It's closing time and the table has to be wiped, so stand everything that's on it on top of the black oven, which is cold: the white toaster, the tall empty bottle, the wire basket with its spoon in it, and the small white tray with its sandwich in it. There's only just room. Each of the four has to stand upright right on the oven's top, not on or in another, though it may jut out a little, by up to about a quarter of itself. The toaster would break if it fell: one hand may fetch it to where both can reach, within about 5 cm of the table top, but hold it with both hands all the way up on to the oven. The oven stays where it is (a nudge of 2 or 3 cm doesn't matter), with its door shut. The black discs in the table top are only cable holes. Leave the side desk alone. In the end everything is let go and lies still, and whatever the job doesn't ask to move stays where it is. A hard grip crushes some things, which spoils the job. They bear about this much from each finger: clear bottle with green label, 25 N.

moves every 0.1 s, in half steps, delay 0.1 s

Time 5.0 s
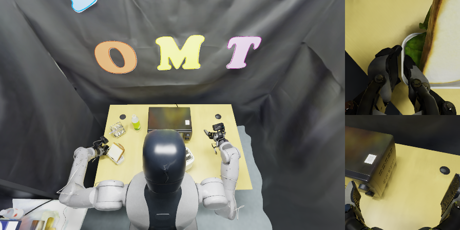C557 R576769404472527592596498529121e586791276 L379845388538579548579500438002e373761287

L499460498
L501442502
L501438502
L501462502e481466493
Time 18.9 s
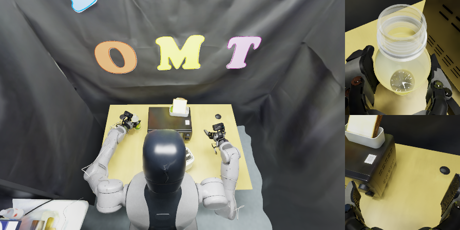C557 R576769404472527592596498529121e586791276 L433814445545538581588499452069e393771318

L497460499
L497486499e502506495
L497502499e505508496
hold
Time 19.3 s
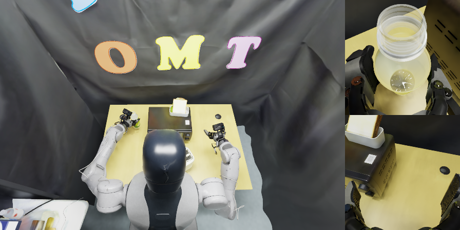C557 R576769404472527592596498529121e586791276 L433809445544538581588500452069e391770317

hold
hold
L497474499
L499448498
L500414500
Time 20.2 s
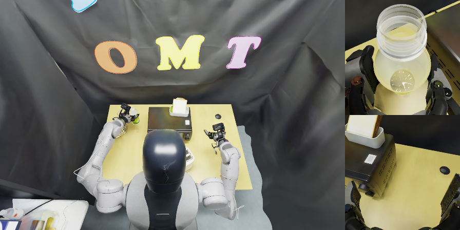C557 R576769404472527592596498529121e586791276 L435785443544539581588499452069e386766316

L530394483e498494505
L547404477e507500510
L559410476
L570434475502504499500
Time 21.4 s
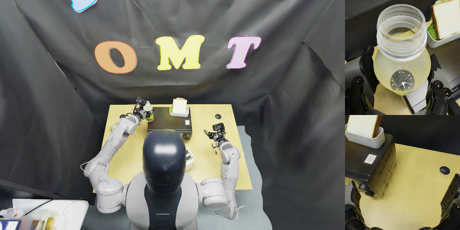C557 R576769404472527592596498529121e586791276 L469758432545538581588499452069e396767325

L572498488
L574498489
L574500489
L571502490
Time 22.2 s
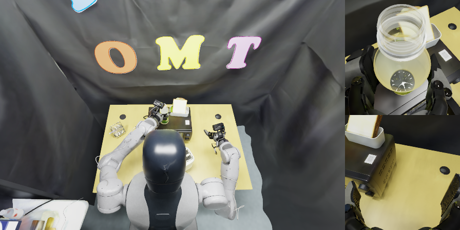C557 R576769404472527592596498529121e586791276 L496760429545538581588499452069e412770333

L570508493e556510511
L572510492
L573512494
L571508495
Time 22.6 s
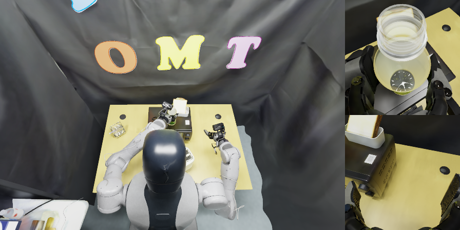C557 R576769404472527592596498529121e586791276 L512762427545538581588499452069e424771336

L570510497
L572510498
L570510497
L561510497
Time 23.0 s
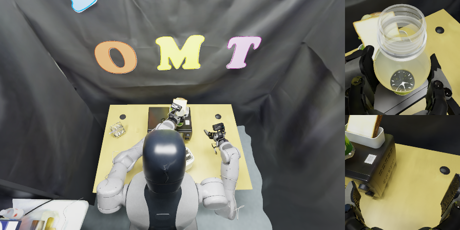C557 R576769404472527592596498529121e586791276 L526765427545538581587499451069e434770338

L548508499
L539508499
L531504500e531500496
L522504500e522502496
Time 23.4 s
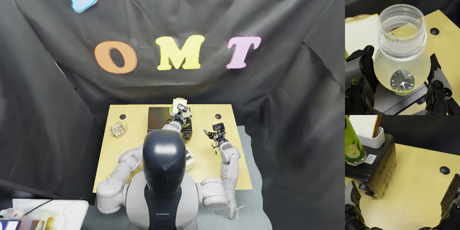C557 R576769404472527592596498529121e586791276 L534766427545538581587500452069e441769338

L513510500
L505514502
L504516498
L504516498
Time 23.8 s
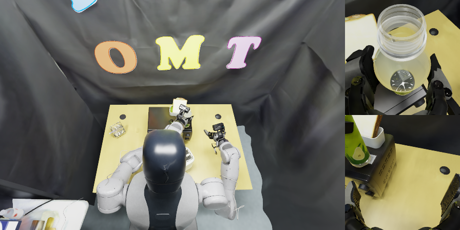C557 R576769404472527592596498529121e586791276 L536768427545538581588499452069e443770337

L504516500
L504516500
L504510498
L502504499501500502528
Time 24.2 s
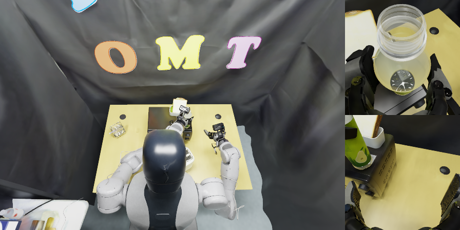C557 R576769404472527592596498529121e586791276 L536771427545538581588499452069e443770337

L502500499501500502528
L502500499500500500519
hold
hold
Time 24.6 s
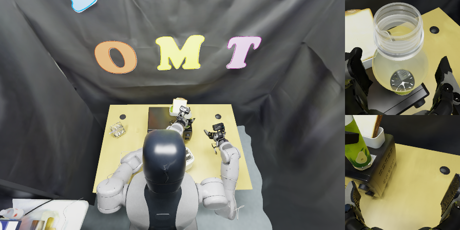C557 R576769404472527592596498529121e586791276 L537771427545538581587500452095e443771336

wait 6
L488490479
L476480458
L470474443
L469474440
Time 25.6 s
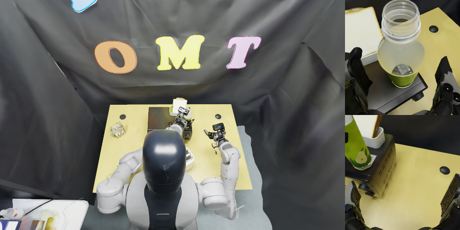C557 R576769404472527592596498529121e586791276 L533768422544538581588499452095e440772336

L482484462
L472490474498502501500
L451492472495500504500
L434494483493498503495
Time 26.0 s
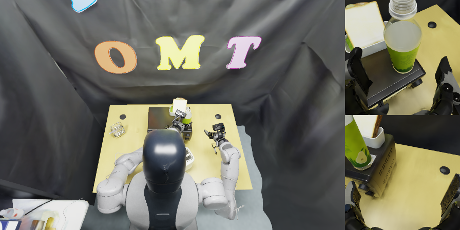C557 R576769404472527592596498529121e586791276 L526765413544540580587500452096e432773334

L429500494493498503495
L428504499493498503491
L429508501493498503490e458508482
L428510503493498503490e459508480
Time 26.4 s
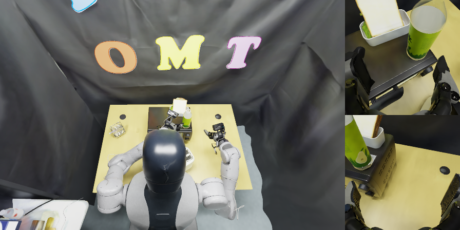C557 R576769404472527592596498529121e586791276 L514765412543545579588499453087e423774333

L429514505491498504494
L430514507494500505491
L427516509495500503493
L429518510495498503500
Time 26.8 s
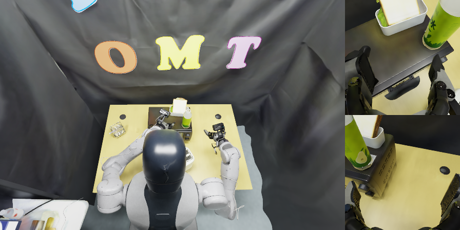C557 R576769404472527592596498529121e586791276 L498768413541550576588499453074e414774329

L429518510493498503494
L429518510493498503495
L429518510495498504500
L431520509495498504494
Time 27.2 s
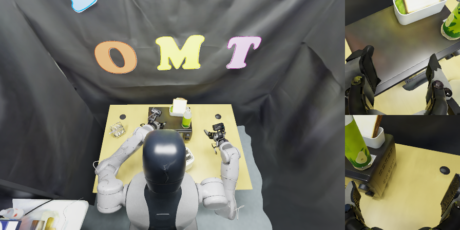C557 R576769404472527592596498529121e586791276 L484772416539554574589499454069e405774325

L429520510495498503495
L432520511
L428522512495498503495
L427526511493498503495
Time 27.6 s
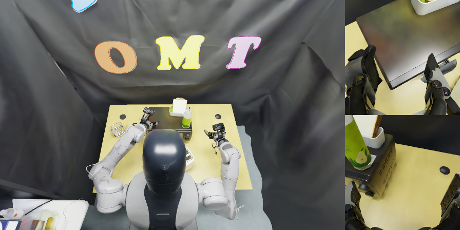C557 R576769404472527592596498529121e586791276 L472775417538557573589499454064e398773320

L429522510495498503500
L431524509495500503500
L430526511
L428524512497498504500e482500476
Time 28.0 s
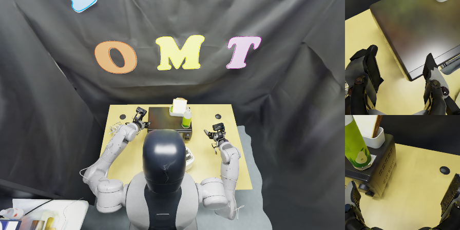C557 R576769404472527592596498529121e586791276 L459780419537560571589499454061e392772316

L429526510495498503495e485500478
L429526510495498503495
L430526511
L432526511495498503500
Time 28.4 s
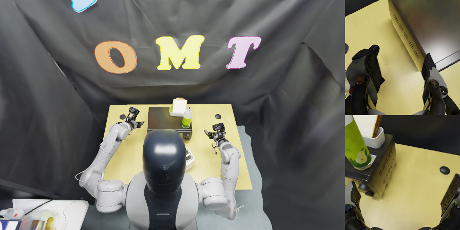C557 R576769404472527592596498529121e586791276 L443785422536562570589500455056e388771311

L429528510495498503500
L431524509
L431526509496500502495
L431528509495500503495
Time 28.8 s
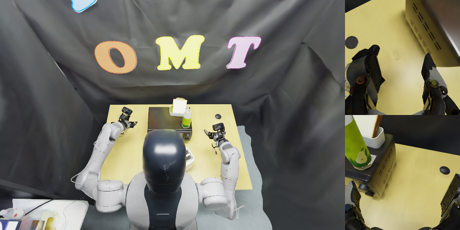C557 R576769404472527592596498529121e586791276 L430790424535565568589499455054e384768308

L431526509
L432526511496498502500
L431528509495498503500e497496499
L434526510
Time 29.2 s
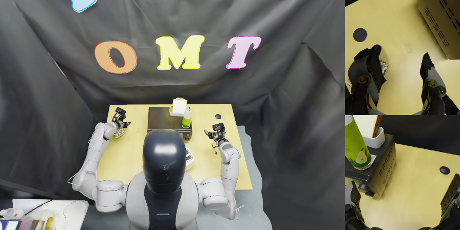C557 R576769404472527592596498529121e586791276 L418795426534567566589499455052e382767307

L435524512496500502500
L431528509
L432522511496498502500
L434526510
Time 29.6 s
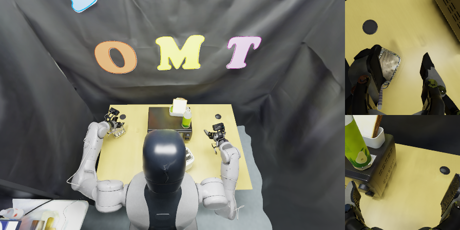C557 R576769404472527592596498529121e586791276 L405801427533569564589499455052e381765308

L433526512496500502500
L434528510495500503500
L436524511495498504500
L444522509
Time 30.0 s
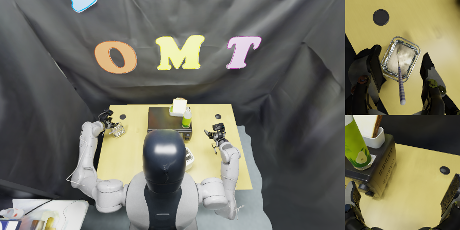C557 R576769404472527592596498529121e586791276 L390807430532572562589500455052e381763312

L457520507496500502500
L466518508
L477510507498500501500
L482508504496500502500
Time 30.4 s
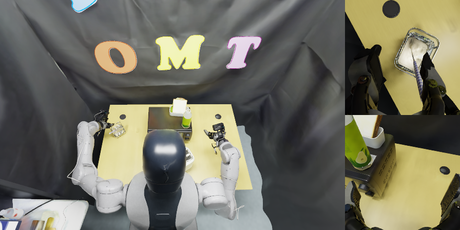C557 R576769404472527592596498529121e586791276 L383811431531573561590500455052e382761316

L485508505495500503500
L487508504
L488506503496500502500
L490508503
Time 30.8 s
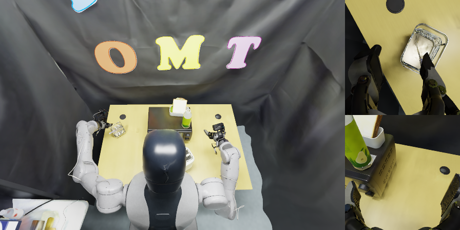C557 R576769404472527592596498529121e586791276 L380813431530575559590500456052e383760318

L491506504496500502500
L490508503
L495502503
hold
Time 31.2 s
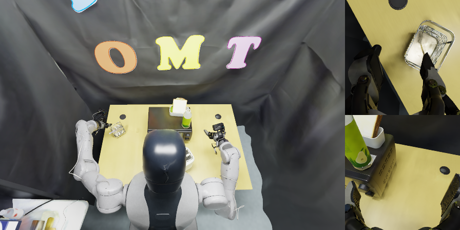C557 R576769404472527592596498529121e586791276 L377814432529577558590499456052e384759321

hold
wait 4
L511520510500502500500
L520542519500504500500
L531558523
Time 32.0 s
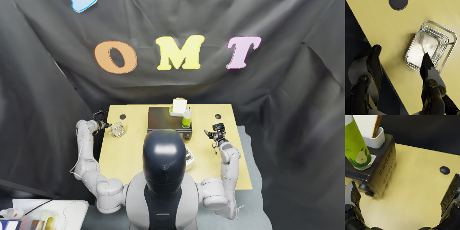C557 R576769404472527592596498529121e586791276 L380818434530576557589500454052e386759323

L530560526498502501500
L522540518
L520534515
L519540517
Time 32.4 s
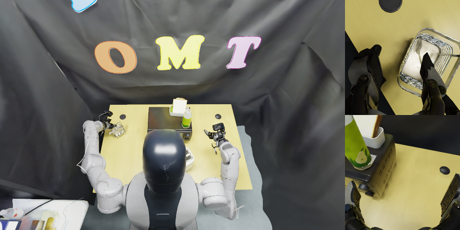C557 R576769404472527592596498529121e586791276 L384827438530577557589500454052e393758330

L519534511
L506510504500500500460
L498498501500500500460
L497500499500500500462
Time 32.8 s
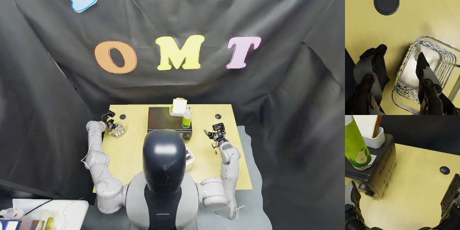C557 R576769404472527592596498529121e586791276 L387831439530577556588500453020e396757334

L497500499500500500481
L498500501500500500495
hold
hold
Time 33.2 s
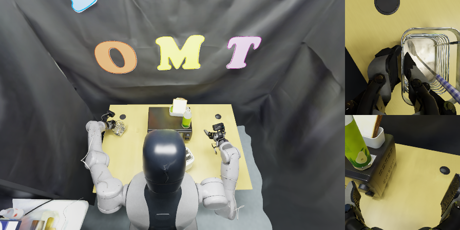C557 R576769404472527592596498529121e586791276 L386832439530577556588500453003e396757334

hold
L500480500
L500460500
L497440504
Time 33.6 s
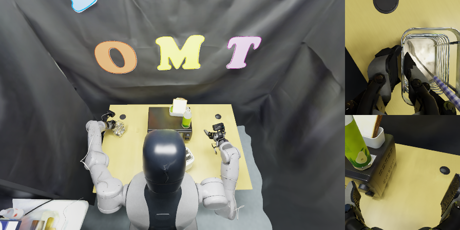C557 R576769404472527592596498529121e586791276 L387828439530578555588500453003e394758333

L497436504
L499458503
L499482503e486492494
Le490492498
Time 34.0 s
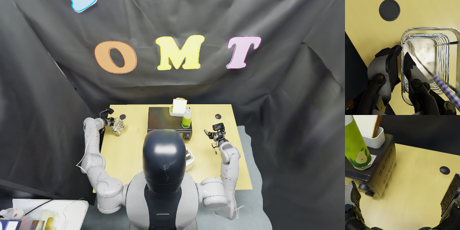C557 R576769404472527592596498529121e586791276 L387821439530577556588500453003e391758329

L494498501
L498494505
L500494504
hold
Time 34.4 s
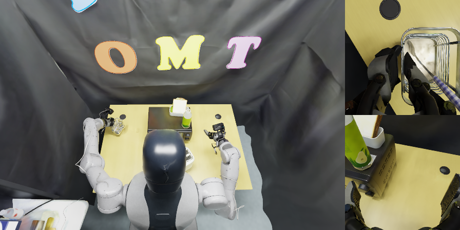C557 R576769404472527592596498529121e586791276 L386821439530577556588500453003e390757329

hold
hold
hold
L508478494
L516456488
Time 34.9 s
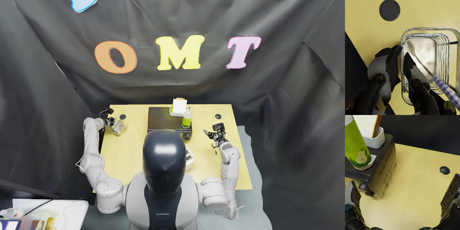C557 R576769404472527592596498529121e586791276 L387820439530577556588500453003e389758328

L533432480
L545424474
L559422471
L562424472503500501499
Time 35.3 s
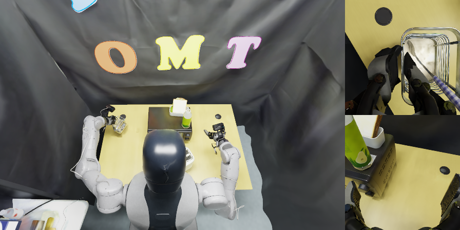C557 R576769404472527592596498529121e586791276 L395806435530577556589499454003e385759321

L567430472
L570432475
L575436477
L577436481500500500498
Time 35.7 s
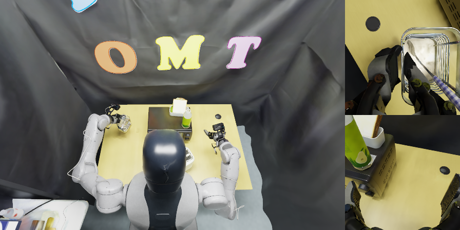C557 R576769404472527592596498529121e586791276 L410790429529577557589500455003e382760318

L583440482
L589444486
L583456489503500501499
L573464491
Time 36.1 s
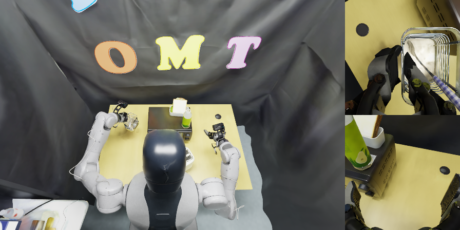C557 R576769404472527592596498529121e586791276 L426780426528577557590500456003e384759321

L565470491e503482521
L565474493e502476523
L564476496
L563478496
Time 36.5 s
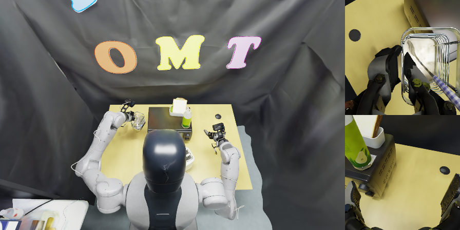C557 R576769404472527592596498529121e586791276 L439775425528577558590500456003e387757326

L567480497500500500498
L570484497e517478532
L570486497e513472532
L565488502
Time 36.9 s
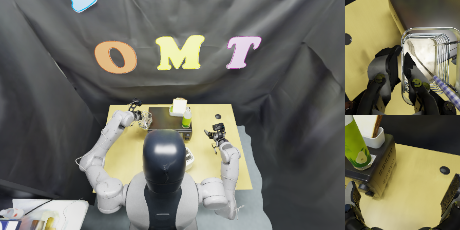C557 R576769404472527592596498529121e586791276 L453771424528577557590499457003e392755332

L572490503501500502498
L570492502
L570496502500500500499e526478532
L569500505e526472532
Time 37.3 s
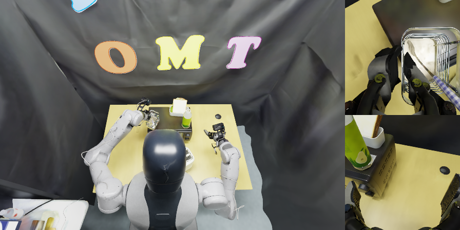C557 R576769404472527592596498529121e586791276 L465770425528577558591499458003e397753338

L566500504
L567504506500498500498
L571508508
L568510507e542482527
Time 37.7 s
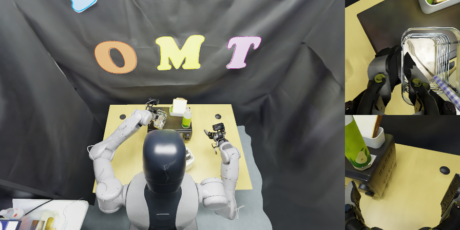C557 R576769404472527592596498529121e586791276 L479770426527577558591499459003e404750343

L566512508e541478525
L565514511501498502498
L566516508
L555518509
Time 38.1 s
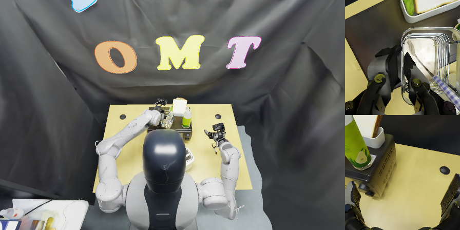C557 R576769404472527592596498529121e586791276 L492773428526577558591499460003e413748348

L543518511
L533516509501498502498
L528512507e521488507
L517508503e510486506
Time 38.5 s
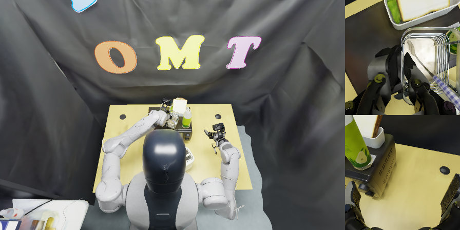C557 R576769404472527592596498529121e586791276 L501777429526577559592500460003e421748350

L505510502
L503514501
L503518501
L503520501
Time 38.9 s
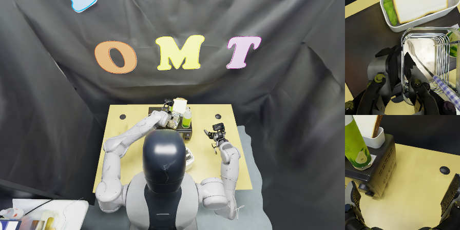C557 R576769404472527592596498529121e586791276 L502779430526577559592500460003e422747350

L503518501
L504518498
L504512498
L502508499500500500529
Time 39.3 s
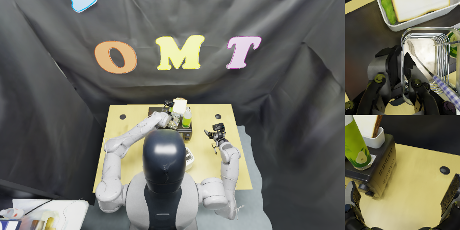C557 R576769404472527592596498529121e586791276 L503781430525577559592500461003e422748350

L500502500500498500529
L499504498498500501521
L499504498
hold
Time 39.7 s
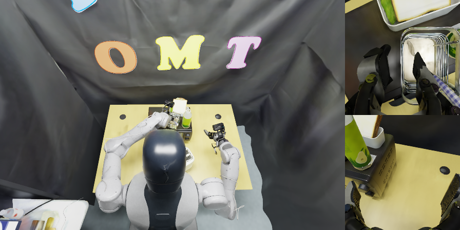C557 R576769404472527592596498529121e586791276 L503782430525577559592500461030e422748350

hold
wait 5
L497478490
L493454481
L490440480
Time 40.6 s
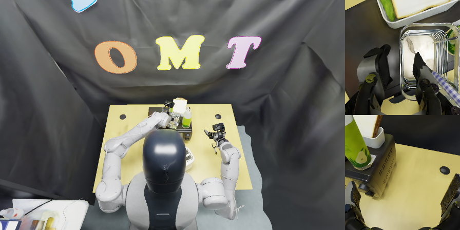C557 R576769404472527592596498529121e586791276 L502779428525578558592500460030e421747350

L486444480502504499500
L477460462500514500506
L467470449498520501506
L472482460498516501500e444480489
